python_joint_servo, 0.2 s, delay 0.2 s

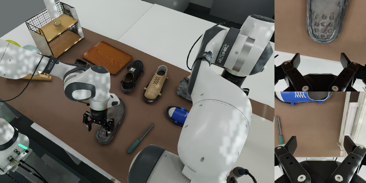R joints 4 2 -6 -93 -2 86 0, 532 -427 318, -16 -1 -99, 0 -100 1, 87. L joints -28 2 -29 -129 -20 121 -55, 244 -7 89, -36 -8 -93, 24 -97 0, 87. Camera -6 -375 965, 51 31 -80, 52 -85 1
right.servo_j([0.062, 0.036, -0.098, -1.617, -0.028, 1.501, -0.007])
right.gripper.move(0.087)
left.servo_j([-0.485, 0.028, -0.500, -2.249, -0.352, 2.104, -0.953])
left.gripper.move(0.087)

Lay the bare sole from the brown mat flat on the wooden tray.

left.servo_j([-0.503, 0.066, -0.515, -2.264, -0.370, 2.167, -0.987])
